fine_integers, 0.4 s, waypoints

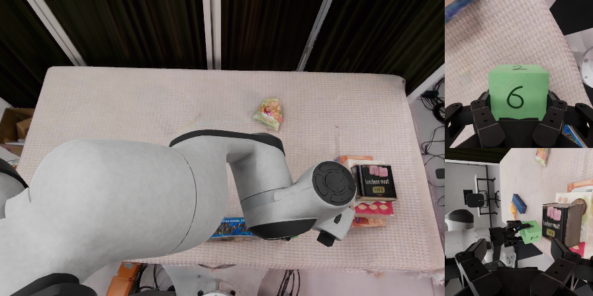R 403 -460 259, -1 91 -42, 0 -42 -91, 85. L 309 -173 99, 0 -2 -100, -88 48 -1, 64. Camera 181 -4 868, 36 1 -93, 6 -100 1
40329,-46033,25863,-19988,-30,101,8492,30870,-17250,9883,16026,-26932,209,6359

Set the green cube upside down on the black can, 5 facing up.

40345,-46034,25843,-19992,-33,87,8500,31934,-15595,15211,18880,-22150,2556,2332
